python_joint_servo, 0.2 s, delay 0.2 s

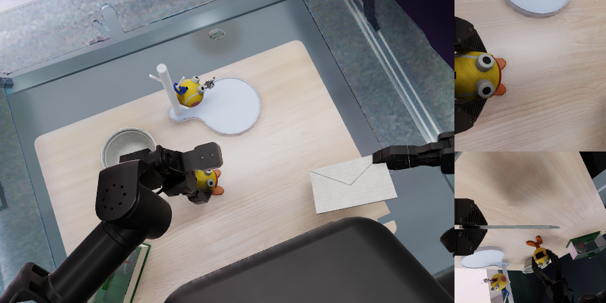R joints 18 -91 48 -80 54 -43 -54, 179 -385 130, 35 80 -49, 53 26 81, 4. L joints -25 31 -62 -113 -33 51 -74, 299 7 61, -5 -31 -95, -98 21 -2, 56. Camera 146 8 904, 23 -10 -97, -38 -92 0
right.servo_j([0.314, -1.582, 0.842, -1.391, 0.948, -0.758, -0.934])
right.gripper.move(0.004)
left.servo_j([-0.443, 0.547, -1.078, -1.971, -0.573, 0.895, -1.287])
left.gripper.move(0.056)

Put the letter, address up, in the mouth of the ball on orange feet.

right.servo_j([0.253, -1.462, 0.807, -1.266, 0.744, -1.077, -0.725])
right.gripper.move(0.000)
left.servo_j([-0.441, 0.546, -1.082, -1.965, -0.572, 0.895, -1.289])
left.gripper.move(0.040)
